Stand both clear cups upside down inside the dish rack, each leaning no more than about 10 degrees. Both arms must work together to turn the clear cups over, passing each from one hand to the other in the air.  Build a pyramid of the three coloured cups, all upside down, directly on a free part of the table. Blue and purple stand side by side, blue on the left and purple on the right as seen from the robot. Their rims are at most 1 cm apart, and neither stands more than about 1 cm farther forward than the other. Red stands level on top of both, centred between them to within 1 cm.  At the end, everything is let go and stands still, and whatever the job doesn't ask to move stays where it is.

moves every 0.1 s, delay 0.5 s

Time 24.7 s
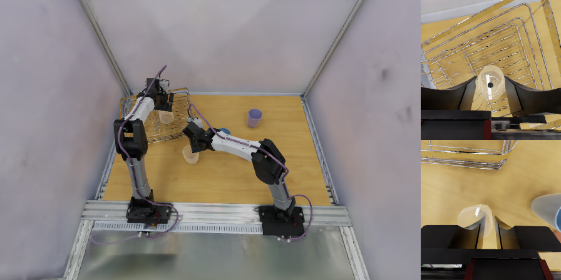C558 R479717371475583550594509533015 L433711430507577563599504484076

R504500497 L501487499
R505493496498500498494 L501480499
R506480495498500500494 L501466499
R507468496497501502494 L501453500
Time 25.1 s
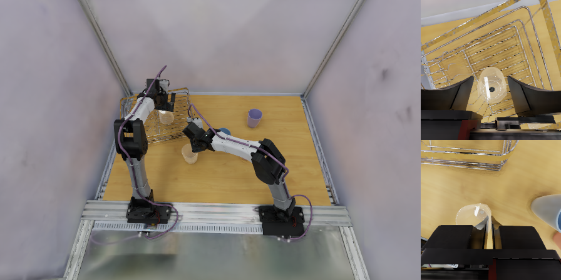C558 R478718371474582551594509533006 L433711431507576564599504484086

R510459495497503510494 L501443500
R512451495497504518495 L501443497
R513449498498506527495 L502457490496500496500
R511447503500508534495 L504471485493500492500
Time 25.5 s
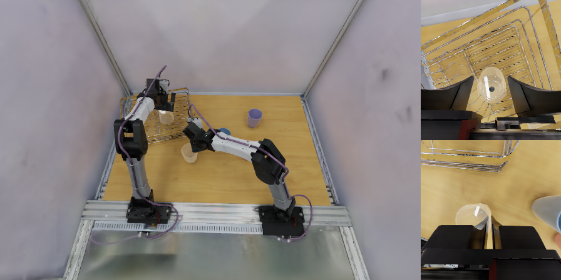C558 R478718372473582551594510533006 L433710431508576564599504484086

R504447508502509539495 L508490479489501484500
R499450509503509541495 L510502476486502478500
R498449510503508542495 L513507473485501473500
R499445511504508543495 L517503471486501470500
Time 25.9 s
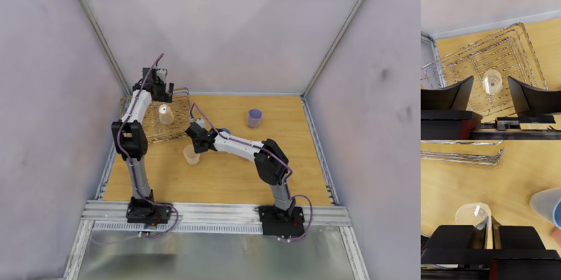C558 R483717369474584547594511532006 L433693434508572569599505484086

R502439513505507544495 L525499467488502469500
R504433513506507545495 L532497461488503468500
R505430513507506544495 L535491457489502468500
R505429512507505542495 L536483460492502469500
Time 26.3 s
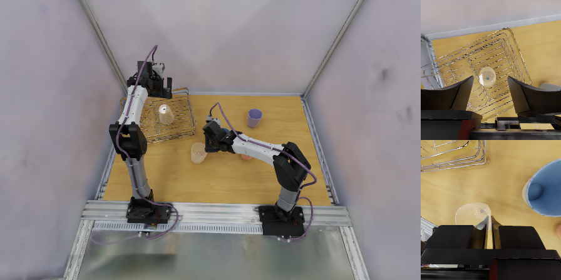C558 R492714368461578548592533521006 L435686430518574565598492481086

R499434510507503535495 L528483471495501475500
R498437509508502533495 L527484472496501477500
R498440507507502532495 L528486471496501477500
R502444505507502530495 L528491469494501478500
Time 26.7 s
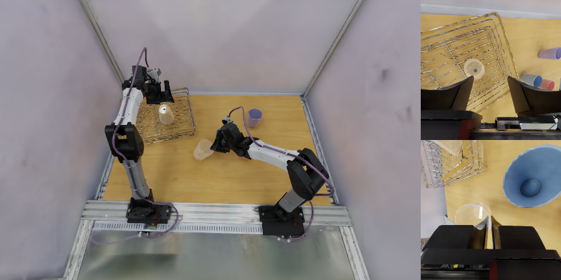C558 R500711369446566552581558510006 L440689421538574555592465484086

R503443506507503531495 L530487467494501477500
R502441506508503532495 L533484468495502476500
R501442506509502531495 L531486469495502477500
R501443505509503533495 L534486468495503475500
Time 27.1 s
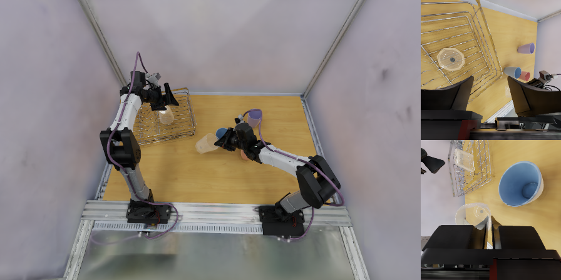C558 R504704371436552557565576504006 L448685411555567551582444485086

R501442505510504534495 L536485467495503474500
R499444504510502530495 L529488475495503478500
R498444505510503532495 L529486476495503476500
R497446506510504534495 L529484477495503474500
